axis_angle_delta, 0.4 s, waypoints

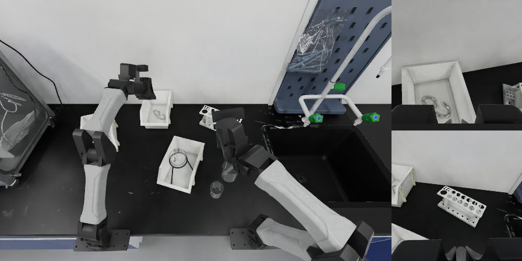R 302 -175 265, 92 0 -39, 5 -99 13, 12. L 595 148 190, 70 -37 -61, -30 -93 22, 14. Camera -112 -64 812, 62 0 -78, -1 -100 0

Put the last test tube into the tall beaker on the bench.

right position: -2.9 -1.1 -0.3; rotation: -0.12 0.46 -0.88 2.3; gripper: 0.0
left position: 0.0 0.0 0.0; rotation: 0.47 0.82 0.31 0.1; gripper: 1.5
